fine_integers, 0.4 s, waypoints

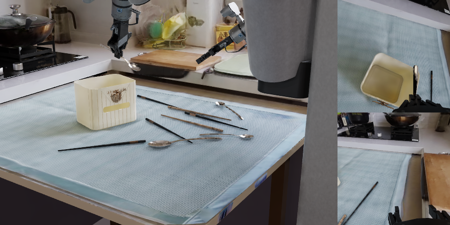R 417 -334 136, 78 20 -60, 25 -97 0, 63. L 476 78 218, 35 -28 -89, 1 -95 31, 5. Camera -435 1183 511, 52 -79 -32, -84 -55 -1
41747,-33435,13574,-26894,-3460,-13527,6280,47599,7763,21780,27895,941,5078,497

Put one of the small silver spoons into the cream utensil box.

41747,-33435,13574,-26894,-3460,-13527,6280,53312,7118,20721,27188,-2085,8001,0
